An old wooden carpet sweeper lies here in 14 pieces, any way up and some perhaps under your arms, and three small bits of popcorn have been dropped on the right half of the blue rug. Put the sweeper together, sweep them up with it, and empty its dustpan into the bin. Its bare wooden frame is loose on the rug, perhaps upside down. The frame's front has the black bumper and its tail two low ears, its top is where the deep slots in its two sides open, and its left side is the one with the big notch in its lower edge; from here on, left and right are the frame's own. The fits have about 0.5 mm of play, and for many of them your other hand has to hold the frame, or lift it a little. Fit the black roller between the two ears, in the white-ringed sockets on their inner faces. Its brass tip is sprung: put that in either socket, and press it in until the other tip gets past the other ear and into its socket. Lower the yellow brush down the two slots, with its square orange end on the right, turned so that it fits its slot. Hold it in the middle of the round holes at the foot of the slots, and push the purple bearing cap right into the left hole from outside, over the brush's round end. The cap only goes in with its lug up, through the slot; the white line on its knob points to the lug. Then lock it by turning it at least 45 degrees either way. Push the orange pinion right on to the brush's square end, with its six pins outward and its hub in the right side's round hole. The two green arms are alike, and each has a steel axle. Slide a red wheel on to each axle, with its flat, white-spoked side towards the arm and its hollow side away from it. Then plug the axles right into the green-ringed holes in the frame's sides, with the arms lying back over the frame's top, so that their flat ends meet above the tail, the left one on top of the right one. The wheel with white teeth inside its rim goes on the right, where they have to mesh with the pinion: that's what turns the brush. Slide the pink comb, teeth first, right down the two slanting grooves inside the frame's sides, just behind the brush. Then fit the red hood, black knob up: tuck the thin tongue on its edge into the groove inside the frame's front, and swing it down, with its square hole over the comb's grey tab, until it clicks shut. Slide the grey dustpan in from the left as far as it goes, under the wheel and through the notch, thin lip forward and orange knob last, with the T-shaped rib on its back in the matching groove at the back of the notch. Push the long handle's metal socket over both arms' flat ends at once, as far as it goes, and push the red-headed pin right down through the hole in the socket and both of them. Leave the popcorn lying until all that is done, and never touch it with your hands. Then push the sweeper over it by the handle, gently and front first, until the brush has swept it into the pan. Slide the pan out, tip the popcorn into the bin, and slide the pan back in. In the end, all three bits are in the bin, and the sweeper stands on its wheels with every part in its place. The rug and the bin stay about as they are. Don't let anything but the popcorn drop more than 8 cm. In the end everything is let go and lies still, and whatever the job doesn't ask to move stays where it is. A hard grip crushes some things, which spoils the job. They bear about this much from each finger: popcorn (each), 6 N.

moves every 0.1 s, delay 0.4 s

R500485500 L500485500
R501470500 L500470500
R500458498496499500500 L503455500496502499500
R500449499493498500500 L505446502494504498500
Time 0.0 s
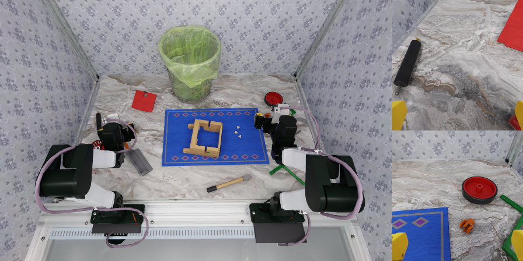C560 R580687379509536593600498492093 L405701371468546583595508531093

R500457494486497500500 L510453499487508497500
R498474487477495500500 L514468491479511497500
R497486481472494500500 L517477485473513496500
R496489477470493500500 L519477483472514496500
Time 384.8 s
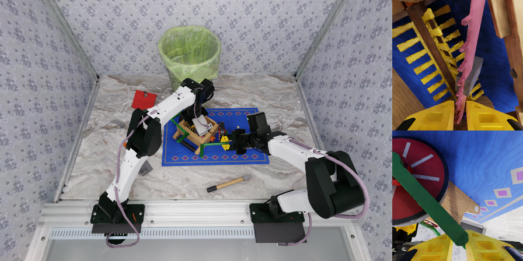C560 R525698348430567524507540409010 L494704375499600503414500449006

hold
hold
hold
hold
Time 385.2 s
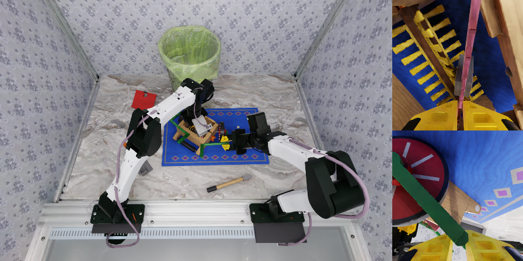C560 R525698348430567524507540409010 L494704375498600502414499449003

L500498500
L500497500
L500495500
L500494500
L500492501
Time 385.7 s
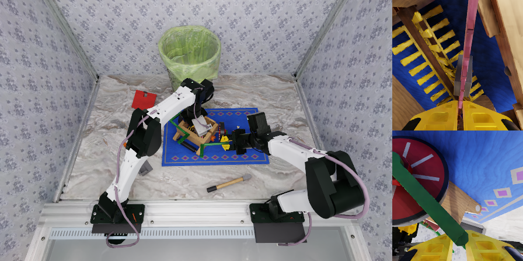C560 R525698348430567524507540409010 L494704374498600502414499449003

L500491500
L500491500
L501491501
L501491502
L501491502
L502491503
L502492502
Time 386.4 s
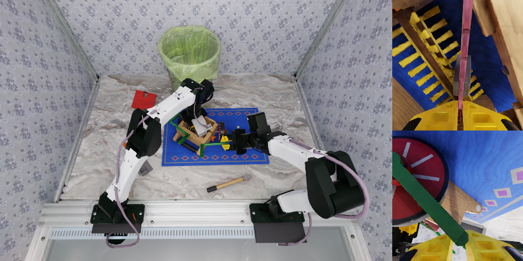C560 R525698348430567524507540409010 L494704374497600501414498449002

L501494502
hold
hold
hold
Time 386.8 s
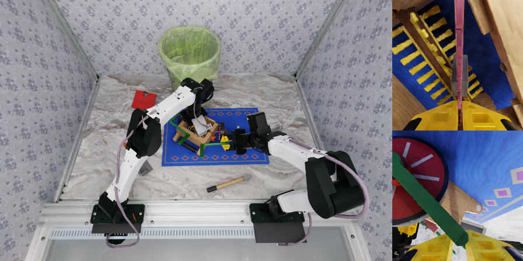C560 R525698348430567524507540409010 L494703374498600502414499449002

hold
hold
L500489501501500499499
L500479500502500498499
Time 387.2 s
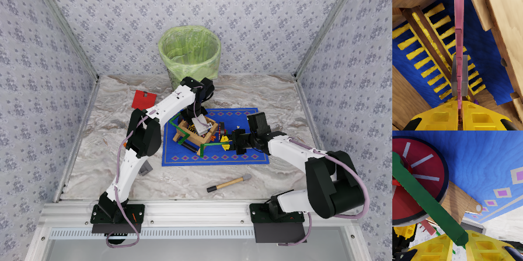C560 R525698348430567524507540409010 L494702374498600502414499449002

L496471495
L491468489
L485461480
L480456473500500500499
L472459471499499501499
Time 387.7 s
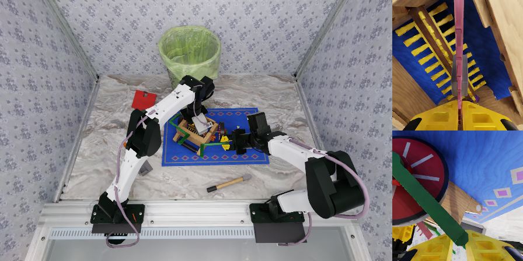C560 R525698348430567524507540409010 L494700375498600503414500449002

L467464474499498502499
L473479482498498502499
L468488490498497503499
L460493497498495504499
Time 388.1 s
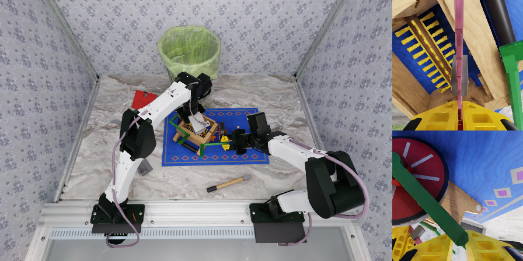C560 R525698348430567524507540409010 L490690370498600503414500449002

L451495497498494505499
L450493498499494505499
L452492497500495505499
L455494497500495506499
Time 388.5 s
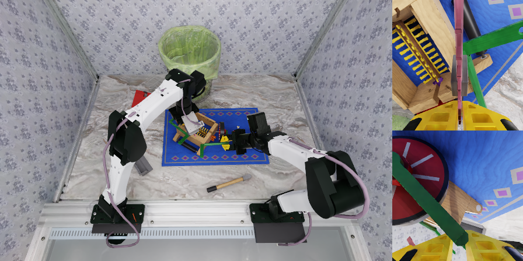C560 R525698348430567524507540409010 L483684364497600500415497447002

L454497497499495507499
L453498497499495508499
L451499495499495508499
L451498494498495508499
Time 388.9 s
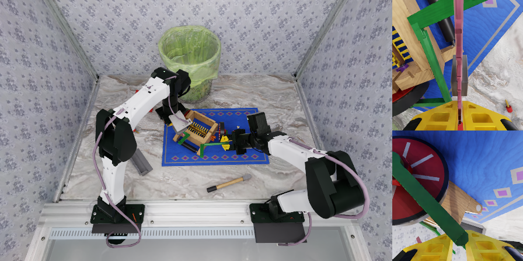C560 R525698348430567524507540409010 L470684364494600496421492440002

L451498494499495508499
L451498494498495509499
L451500492498494509499
L451500493498494509499
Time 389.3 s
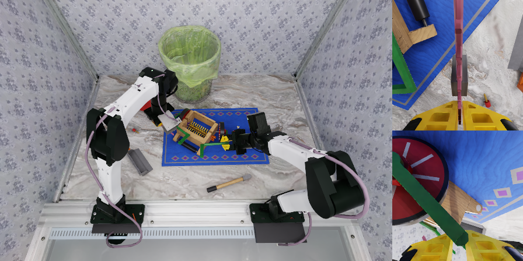C560 R525698348430567524507540409010 L457685363489599491427486433002

L451500491497494510499
L451500492497494510499
L451500491497495510499
L451501489496494510499
